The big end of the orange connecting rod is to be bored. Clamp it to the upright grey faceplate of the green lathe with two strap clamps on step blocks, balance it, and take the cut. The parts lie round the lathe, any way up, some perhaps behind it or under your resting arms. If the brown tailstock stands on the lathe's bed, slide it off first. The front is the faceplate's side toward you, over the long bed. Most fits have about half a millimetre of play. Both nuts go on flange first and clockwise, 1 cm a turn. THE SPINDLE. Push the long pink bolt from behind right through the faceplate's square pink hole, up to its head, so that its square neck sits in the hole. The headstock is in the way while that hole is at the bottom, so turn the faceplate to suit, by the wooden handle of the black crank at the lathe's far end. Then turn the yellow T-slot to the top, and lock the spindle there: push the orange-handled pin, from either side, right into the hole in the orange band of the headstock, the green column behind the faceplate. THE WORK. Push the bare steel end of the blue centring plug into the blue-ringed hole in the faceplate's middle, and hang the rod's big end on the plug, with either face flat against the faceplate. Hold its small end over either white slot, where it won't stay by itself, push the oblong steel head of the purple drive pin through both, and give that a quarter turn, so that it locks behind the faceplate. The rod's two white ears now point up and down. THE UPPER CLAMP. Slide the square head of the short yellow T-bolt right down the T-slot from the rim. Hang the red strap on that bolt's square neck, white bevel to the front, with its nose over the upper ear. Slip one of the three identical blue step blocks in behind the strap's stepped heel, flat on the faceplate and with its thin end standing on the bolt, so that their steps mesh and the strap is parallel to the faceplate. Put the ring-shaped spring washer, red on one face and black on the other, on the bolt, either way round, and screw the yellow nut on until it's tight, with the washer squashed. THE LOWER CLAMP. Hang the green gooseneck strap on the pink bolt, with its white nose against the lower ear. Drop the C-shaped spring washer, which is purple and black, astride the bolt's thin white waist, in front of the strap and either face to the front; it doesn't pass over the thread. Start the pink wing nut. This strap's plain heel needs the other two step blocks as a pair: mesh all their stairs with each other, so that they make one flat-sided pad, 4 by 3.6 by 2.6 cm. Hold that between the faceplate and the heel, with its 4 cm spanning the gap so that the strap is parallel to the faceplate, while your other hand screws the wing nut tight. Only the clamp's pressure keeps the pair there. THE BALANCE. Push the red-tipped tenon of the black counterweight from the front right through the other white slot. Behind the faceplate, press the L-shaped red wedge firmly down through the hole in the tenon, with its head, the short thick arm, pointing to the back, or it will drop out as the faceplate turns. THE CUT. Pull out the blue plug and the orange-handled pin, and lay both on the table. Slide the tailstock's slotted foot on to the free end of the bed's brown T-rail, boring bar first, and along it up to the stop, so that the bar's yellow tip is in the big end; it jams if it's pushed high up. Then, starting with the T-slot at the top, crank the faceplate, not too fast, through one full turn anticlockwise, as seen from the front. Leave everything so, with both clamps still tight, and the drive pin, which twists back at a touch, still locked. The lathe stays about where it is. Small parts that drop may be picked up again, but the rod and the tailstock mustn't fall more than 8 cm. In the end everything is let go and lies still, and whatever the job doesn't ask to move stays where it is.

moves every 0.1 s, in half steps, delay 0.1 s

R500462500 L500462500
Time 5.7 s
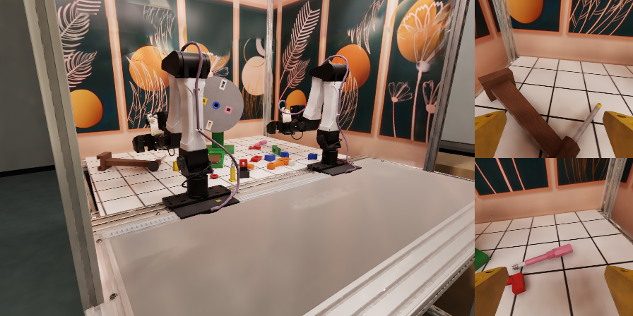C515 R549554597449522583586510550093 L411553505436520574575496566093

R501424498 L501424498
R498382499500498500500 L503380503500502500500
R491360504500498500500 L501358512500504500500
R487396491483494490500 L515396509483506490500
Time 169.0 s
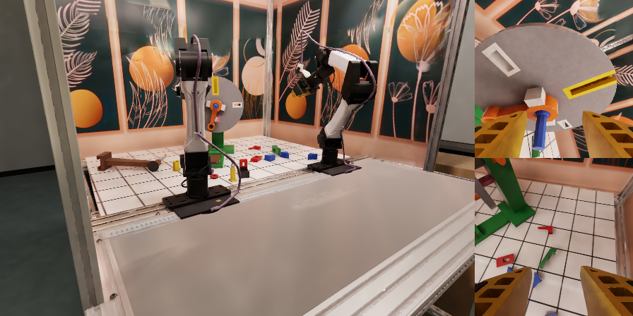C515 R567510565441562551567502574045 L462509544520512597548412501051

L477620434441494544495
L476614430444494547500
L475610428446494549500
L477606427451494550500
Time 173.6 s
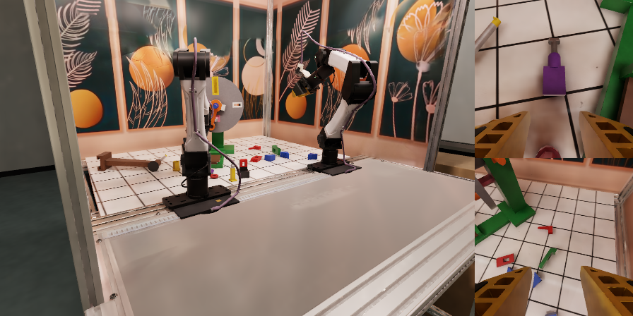C515 R567510565441562551567502574045 L453571515471574560591503541045

L489490536512500499500
L490486540514502498500
L492484543516502498500
L493482547516504498500
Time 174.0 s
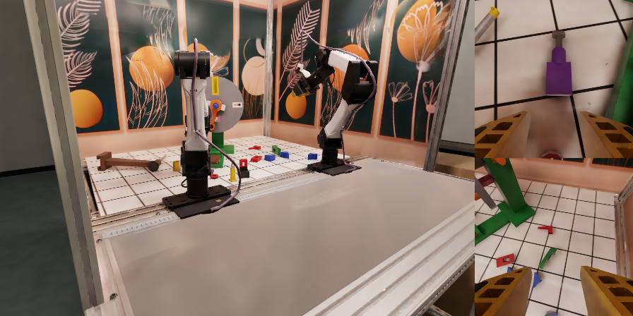C515 R567510565441562551567502574045 L451575515470576558591504542045

L494480549518504497500
L494480551518504497500
L493478553518504497500
L494474551518504497500
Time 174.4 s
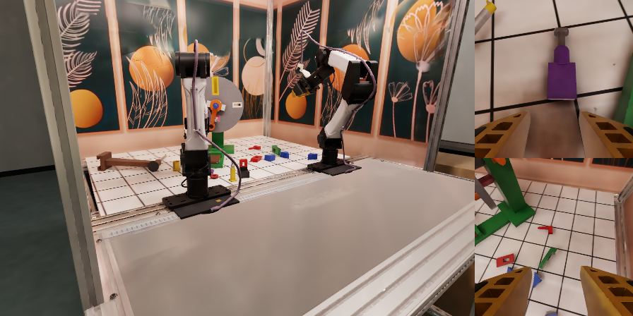C515 R567510565441562551567502574045 L450577517470576558591504542045

L494474551518504497500
L496476550518504499500
L496480550518504497500
L494482551518504497500
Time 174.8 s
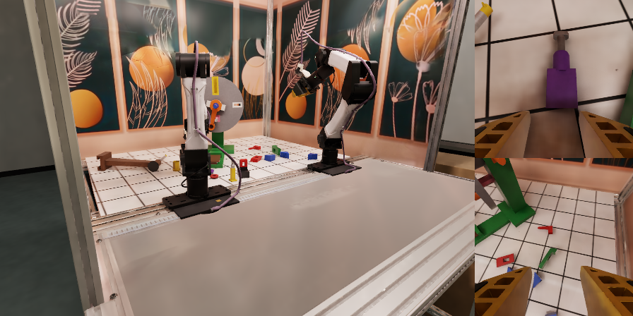C515 R567510565441562551567502574045 L449578519470576558591504542045

L494480551518504497500
L493478553518504497500
L494482551516504498500
L493486547516504498500
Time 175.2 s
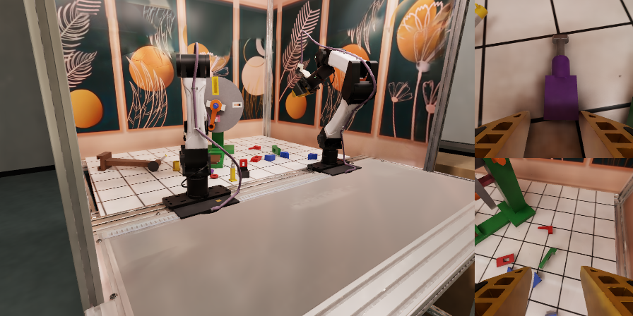C515 R567510565441562551567502574045 L448580521470575559591503542045

L495488545514504498500
L497488536512504497500
L500488531510504498500
L500490525508504498500
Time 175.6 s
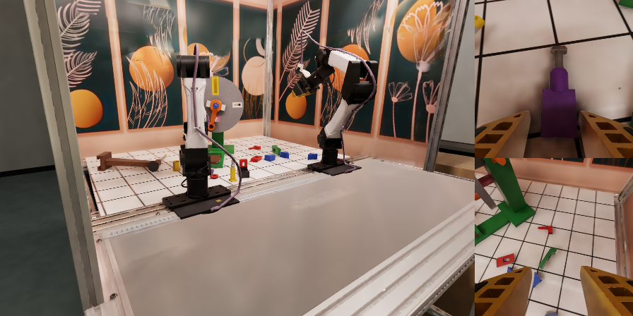C515 R567510565441562551567502574045 L448580524470573561591502542045

L500488525508504498500
L500490525508504498500
L500488525508504498500
L501488520508504498500
L502490514508502498500
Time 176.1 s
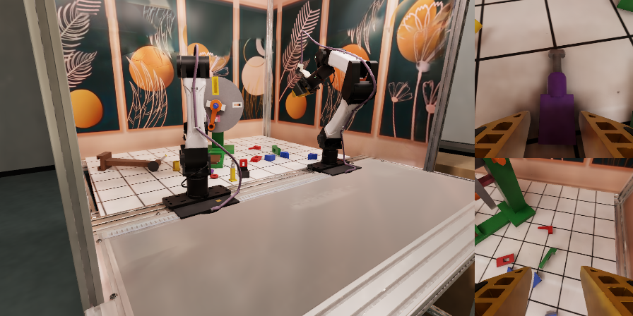C515 R567510565441562551567502574045 L448580526471573562591501541045

L501490512506502499500
L501490510
L500492506
L499494504
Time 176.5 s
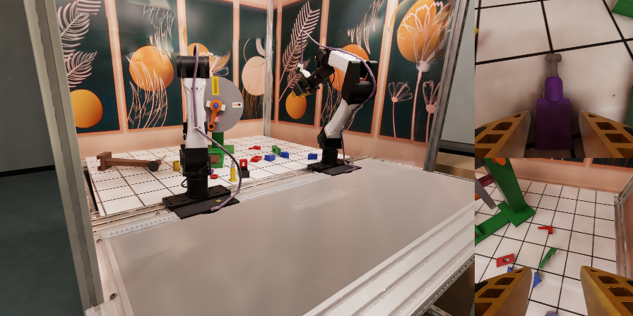C515 R567510565441562551567502574045 L448579527472572563592500540045

L499496502
hold
hold
L498498500500498500473
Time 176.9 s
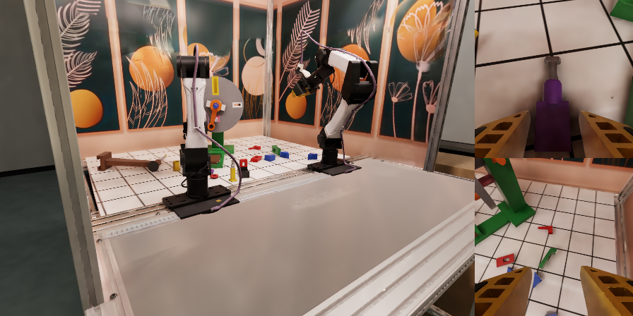C515 R567510565441562551567502574045 L448579527472572564592500540045

L500498500500498500473
L500498500500498500486
L500500498500498500490
L500500498500498500490
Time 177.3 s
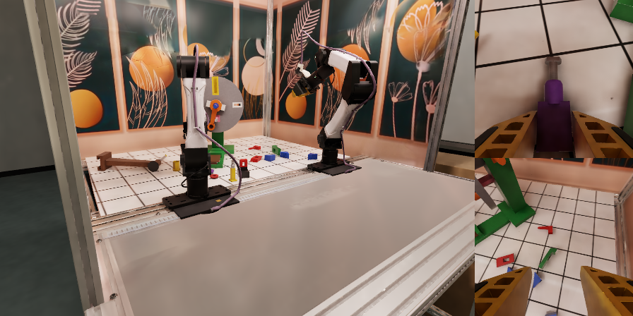C515 R567510565441562551567502574045 L448578527472572564592500540030

L500500498500498500490
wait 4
L502468500500500500490
L506438500500502500490
L523400500500514500490
L539372498500524500490
L559380489498540499490
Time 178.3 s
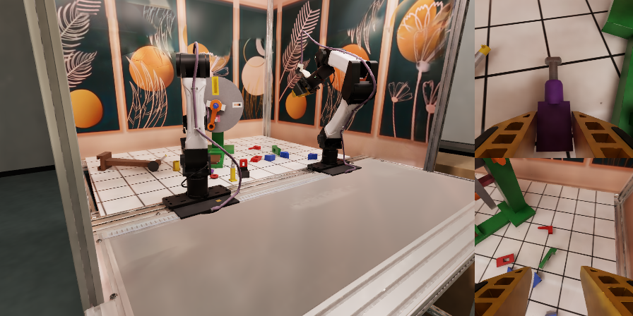C515 R567510565441562551567502574045 L448569529472570566592499539030

L579404480491552498490
L597426467487562497490
L604432463485566498490
L589446483489554499490
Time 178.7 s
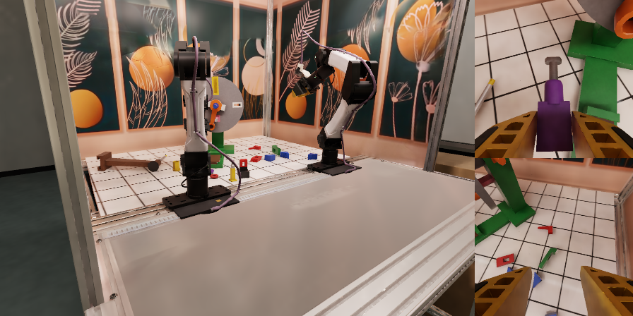C515 R567510565441562551567502574045 L456551529485568572598499522030

L569460503491542498490
L551480512491532498490
L537496509491524498490
L529510509489518499490
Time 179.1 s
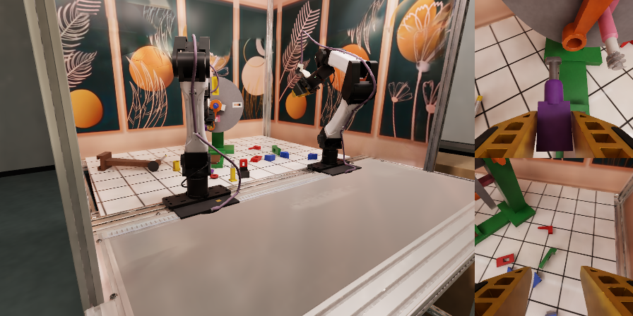C515 R567510565441562551567502574045 L463542531497568573600499506030

L525514510491514498490
L522510513494512500490
L520506515496512499490
L520504515496512499490
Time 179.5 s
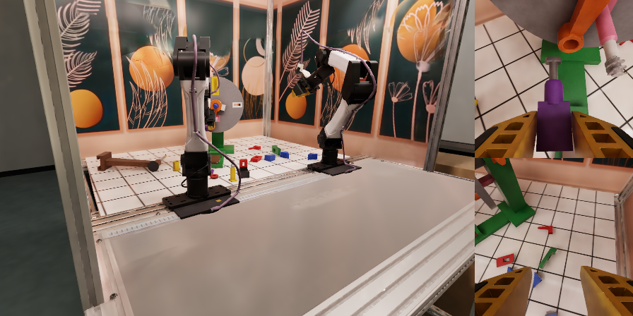C515 R567510565441562551567502574045 L464543533498570571600499504030

L519502518498510499490
L520502513498510499490
L518504508498510499490
L519502503498510499490
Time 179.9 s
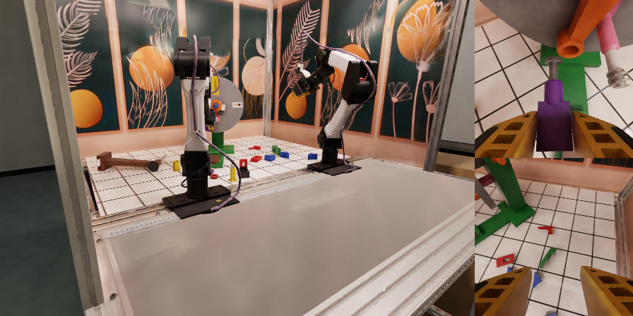C515 R567510565441562551567502574045 L464543536498570571600499504030

L519502501498510499490
L519502501498510499490
L519502501498510499490
L516502500498510499490
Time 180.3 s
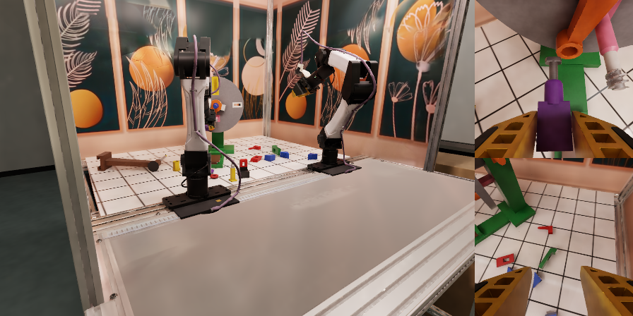C515 R567510565441562551567502574045 L464543536499570571600499503030

L512504499498508499490
L505504497
L503504497
hold
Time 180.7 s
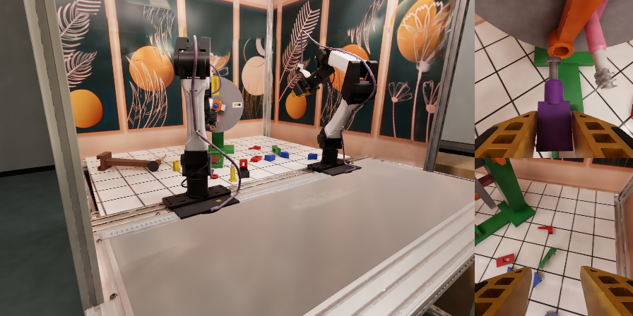C515 R567510565441562551567502574045 L466543536502571571600498499030

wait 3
L504502501500498502490
L509502504
L514504505499496502490
L508504506499494502490
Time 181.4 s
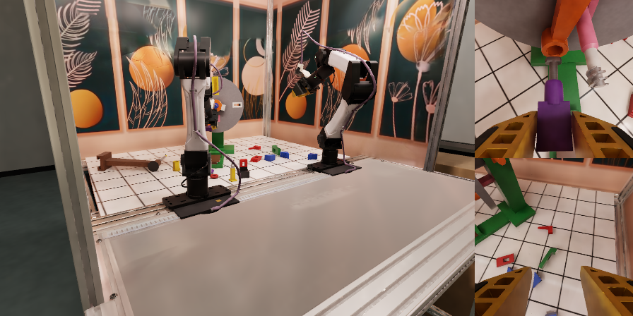C515 R567510565441562551567502574045 L468543536504571570600498497029

L499500504500492502490
L490498502500490502490
L488496501500490502490
L488496503502490501490
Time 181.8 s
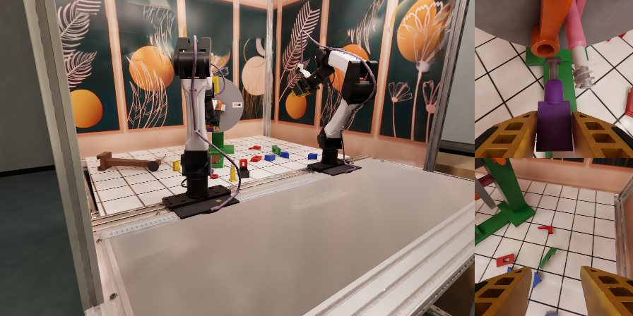C515 R567510565441562551567502574045 L470544536504572570600499495029

L488496503502490501490
L490496502502492500490
L494496501
L497496503
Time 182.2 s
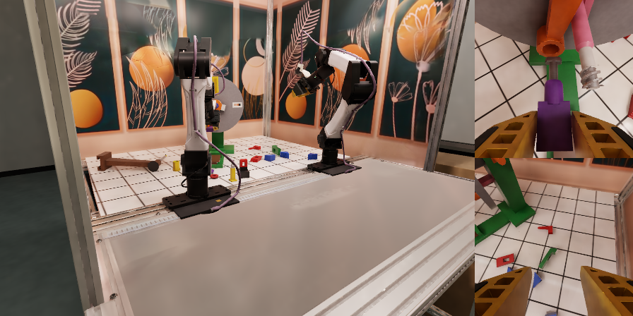C515 R567510565441562551567502574045 L469544536502572570600499499029

L499496502
hold
hold
hold
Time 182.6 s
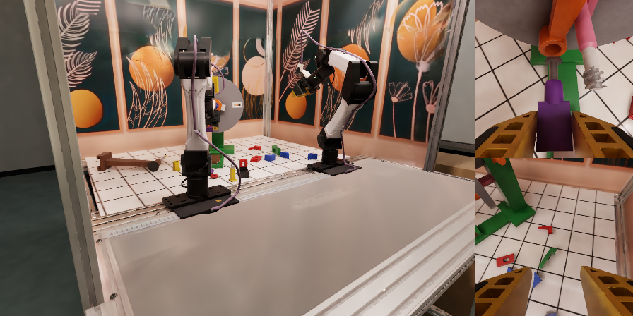C515 R567510565441562551567502574045 L469544536501572570600499500029

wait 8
L499496504502500501490
L497496505505498503490
L497496505505498503490
L497498503
L500502506
L499504511
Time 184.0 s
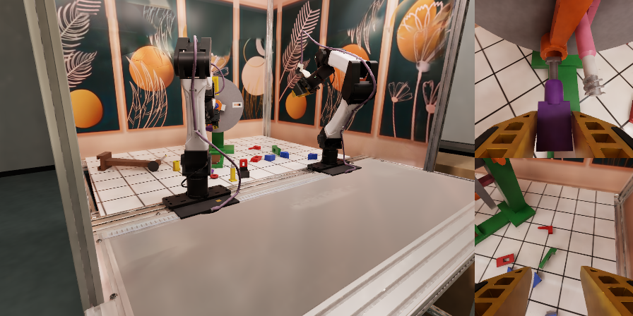C515 R567510565441562551567502574045 L468543537500570571600499500029

L499506511
L500506515
L500506516
L500506516
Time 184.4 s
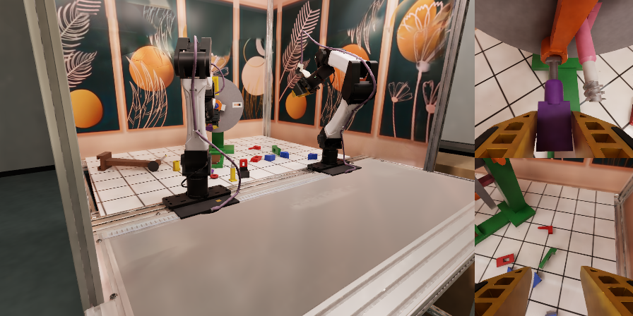C515 R567510565441562551567502574045 L468543539500570572600499500029

L500508515
L499508513
L499508513
L499508513
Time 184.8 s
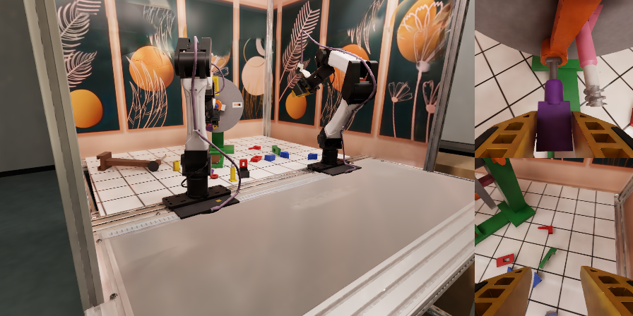C515 R567510565441562551567502574045 L468543539500570571600499500029

L499506513
L501504512
L501504510
L499502511
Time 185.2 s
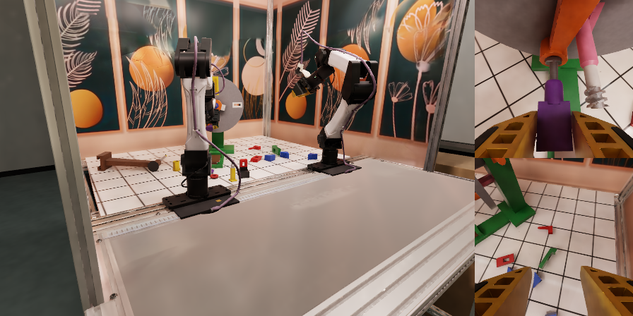C515 R567510565441562551567502574045 L468543540500570571600500500029

L499502511
L499496513505500503490
L500488515509500502490
L502488514509500502490
L502488514509500502490
L502490514509500502490
L503490514509500502490
L502492514509500502490
L500494515509500502490
L498494515508500500490
L498494515508500500490
L495494514508500500490
L493494514508500500490
L493492514508500500490
L495490514508500500490
L500488515509502502490
L502486514509502502490
L502486514509502502490
L502486514509500502490
L500484516509500502490
L501484518511500501490
L499484519511500501490
L501484518511500501490
L501484518511500501490
L501484518511500501490
L501484518511500501490
L501484518511500501490
L501484518511500501490
L501484518511500501490
L499488513506500500490
L500490506502500500490
L499494502498500499490
L499498496493500498490
L498502490489500499490
L498502490491500498490
L498502492491500498490
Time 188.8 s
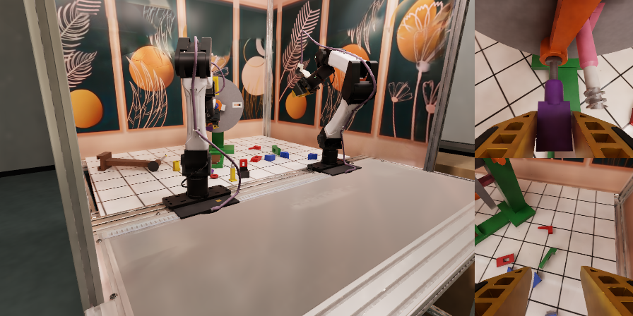C515 R567510565441562551567502574045 L468543539500572569600500500029

L499504494493502498490
L501506496493502498490
L501506496
L501506496
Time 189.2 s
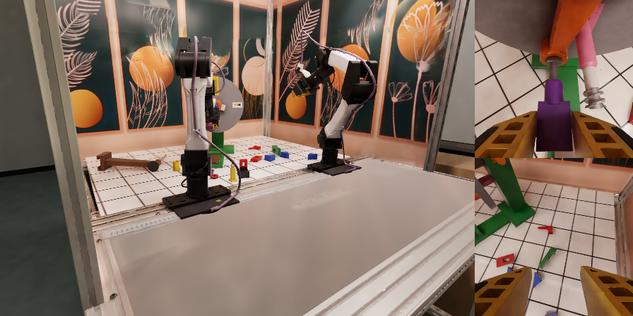C515 R567510565441562551567502574045 L468542539500573568600500500029

L499506496
L499508496
L501506496
L501506496
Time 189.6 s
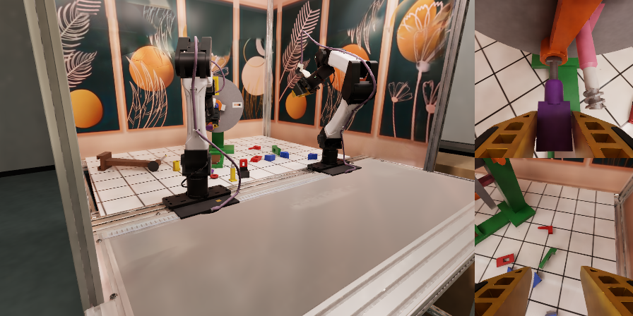C515 R567510565441562551567502574045 L468543539500573568600500500029

L501506496
L501506496
L501506496
L501504496
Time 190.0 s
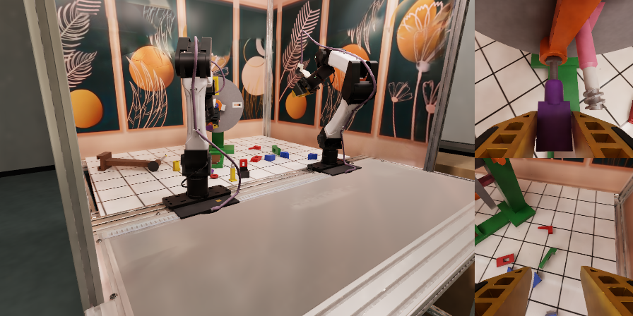C515 R567510565441562551567502574045 L469543539501574568600499500029

L499504496
L499504496
L497504497
L497504497
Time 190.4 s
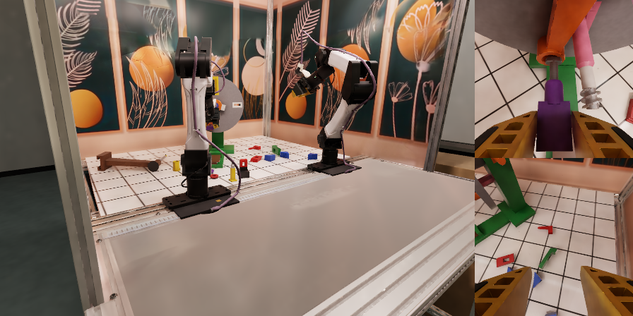C515 R567510565441562551567502574045 L469543539502574567600498499029

L497504497
L497504497
L497502497
L497502497
L497502497
L497502497
L497502497
L498502499
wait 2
L497504497
L493506498
L493506498
L495506497
L499506496
L499506496
L499506496
L499506496
L499506496
L501506496
L500506498
L501506498
L500506498
L501506498
